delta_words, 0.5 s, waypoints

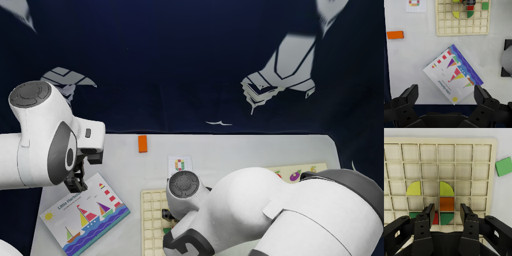R -18 1058 257, 0 100 1, 100 0 8, 40. L -267 805 315, 1 100 -3, 5 -3 -100, 85. Camera 1103, 0 88 48, 100 0 0

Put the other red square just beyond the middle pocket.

R right 143 up 8 away 65 tipnear 1 cw 2 close 1
